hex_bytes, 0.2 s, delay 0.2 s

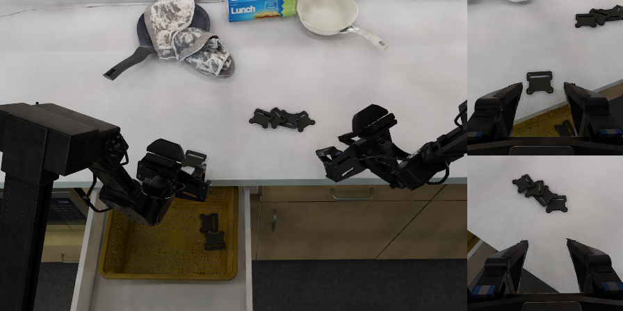R 195 778 472, -42 62 66, 84 -1 55, 58. L -112 794 443, 27 54 79, 94 4 -35, 60. Camera 845, -2 87 50, 100 2 0

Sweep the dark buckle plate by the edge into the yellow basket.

8008008008008008001D780C80280580080080017E
